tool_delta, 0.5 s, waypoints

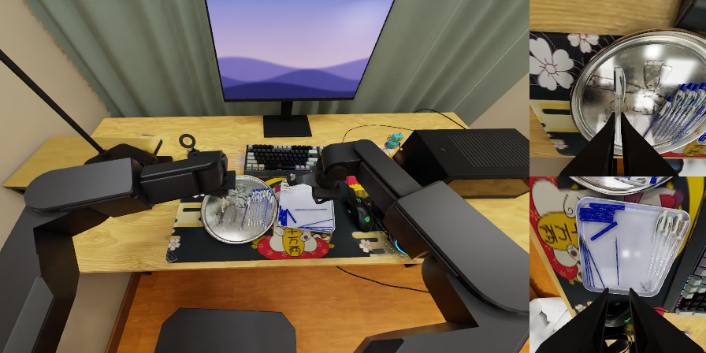R 165 507 287, 0 100 0, 4 0 100, 29. L -138 547 317, 0 100 -1, 100 0 7, 7. Base. Camera 594, 0 81 58, 100 0 0

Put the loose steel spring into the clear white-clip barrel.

R503495495502500485501 L501491493498503502493 B500500498
